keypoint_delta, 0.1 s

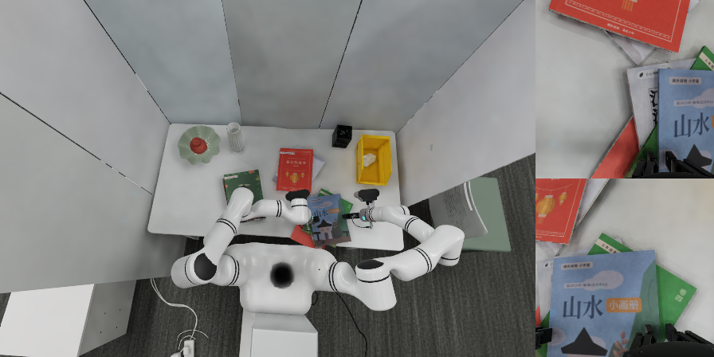R 372 1275 224, -27 95 13, 96 25 15, 19. L 202 1269 193, 27 96 0, 95 -26 14, 12. Camera 1310, 0 95 30, 100 0 0

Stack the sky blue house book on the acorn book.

R501505500504502500495499499 L500505501495501500503499501
